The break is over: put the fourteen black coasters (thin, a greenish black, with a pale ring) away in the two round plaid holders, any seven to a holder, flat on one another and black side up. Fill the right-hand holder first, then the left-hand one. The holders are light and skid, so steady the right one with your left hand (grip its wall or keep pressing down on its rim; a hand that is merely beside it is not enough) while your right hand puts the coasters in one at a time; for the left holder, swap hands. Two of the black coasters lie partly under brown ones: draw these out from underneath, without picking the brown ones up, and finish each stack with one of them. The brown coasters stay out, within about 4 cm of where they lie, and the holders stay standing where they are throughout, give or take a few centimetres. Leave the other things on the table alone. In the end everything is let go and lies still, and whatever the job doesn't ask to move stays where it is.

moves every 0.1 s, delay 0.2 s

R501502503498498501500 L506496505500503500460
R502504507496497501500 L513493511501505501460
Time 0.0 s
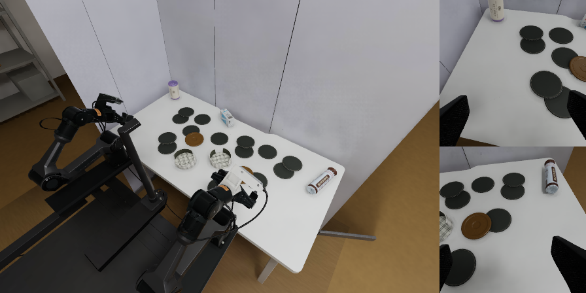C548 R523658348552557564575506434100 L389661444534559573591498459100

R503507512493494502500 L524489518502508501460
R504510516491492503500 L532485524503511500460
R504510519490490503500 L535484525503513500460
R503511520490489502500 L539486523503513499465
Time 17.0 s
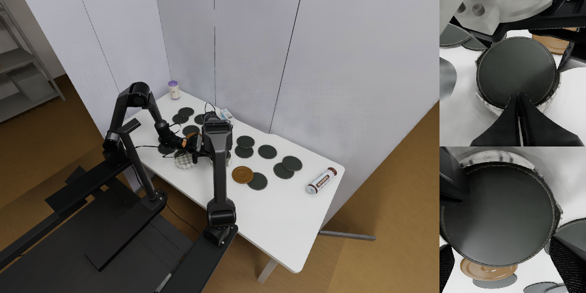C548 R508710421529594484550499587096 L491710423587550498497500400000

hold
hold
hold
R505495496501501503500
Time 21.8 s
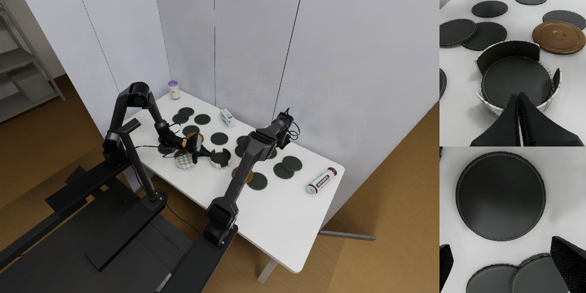C548 R572712429497600506586499552099 L491710423587550498497500400000

R501499501
R501499501
R502505500499500499500
R502512500497500498500
R502517500496500498500
R504520499495500497500
R502516502497500497500
R501512504
R499506509
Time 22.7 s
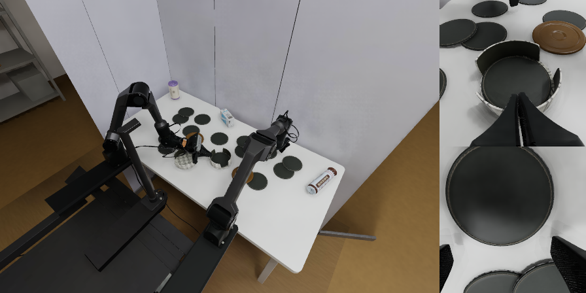C548 R572718428498600501586501551099 L491710423587550498497500400000

R498503512
R497501513
R496500513
R498501509
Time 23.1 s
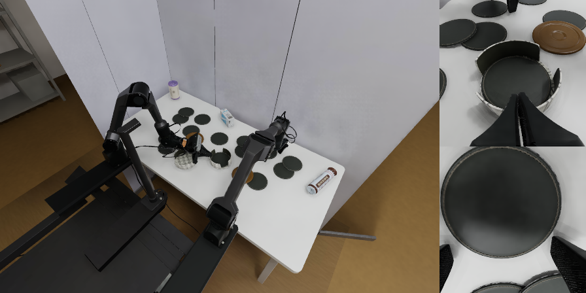C548 R571720430499600500586501551099 L491710423587550498497500400000

R499502505
R500502502499500499481
R501502501500500499481
R501502501500500499483
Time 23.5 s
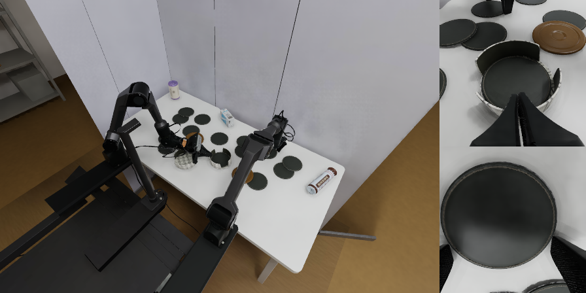C548 R570720432499600501586500551098 L491710423587550498497500400000

R501502501500500499483
R500502501500500499483
R500493500
R499484500
R486475492499493498490
R473467485497486497490
R466467482497482496490
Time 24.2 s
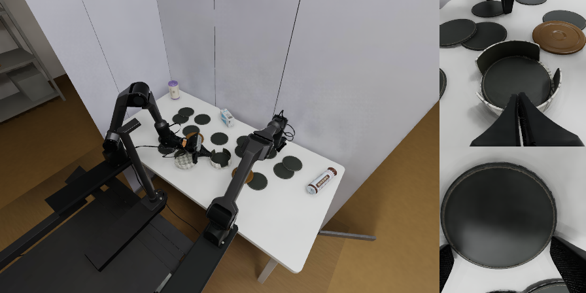C548 R569719432499600500586501551098 L491710423587550498497500400000

R465473484498481495490
R470479485498482495490
R470484488499484495490
R468485489499485494490
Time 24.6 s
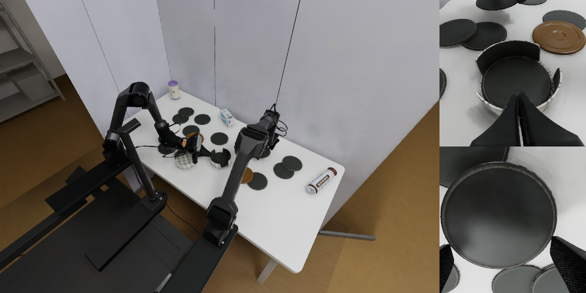C548 R557710425501600494576503565098 L491710423587550498497500400000

R465486489499486494490
R463489491498488493490
R462492493498490493490
R461494494498492493490
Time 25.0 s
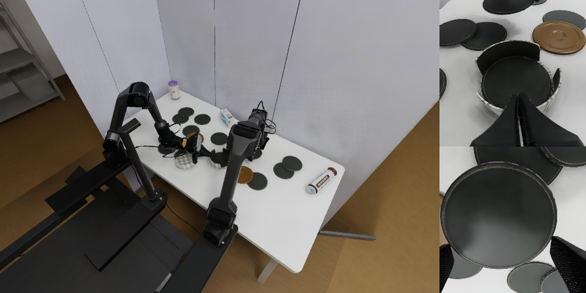C548 R546705420506599490565503576098 L491710423587550498497500400000

R475495497500495495490
R474496498500496495490
R472497499500497494490
R471498498500497494490
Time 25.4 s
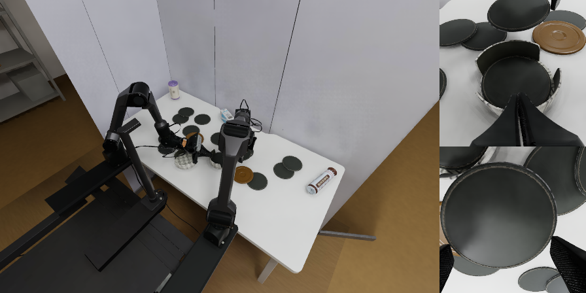C548 R533704417513598487557504582098 L491710423587550498497500400000

R473498498500497495490
R485498500501498497490
R489497500501498497490
R489497499501498497490
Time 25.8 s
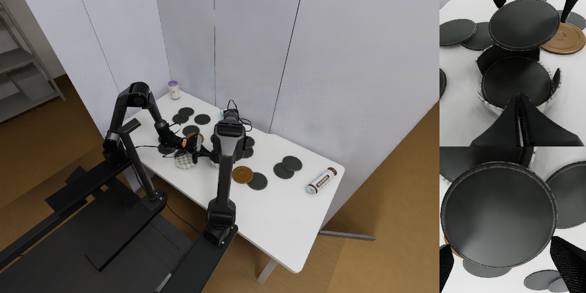C548 R524704416518597486555502584098 L491710423587550498497500400000

R488498498500498497490
R489498498500498497490
R491498497
R493498496
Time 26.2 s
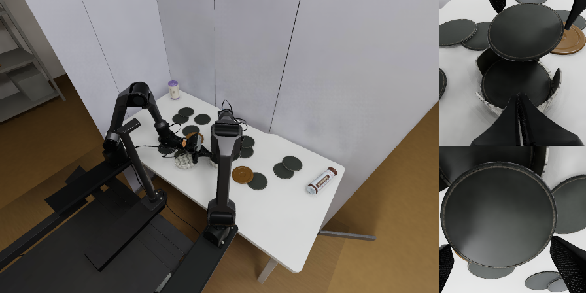C548 R520704417521597486553501585098 L491710423587550498497500400000

R493498496499499498490
R493497497
R495497497
R498497498
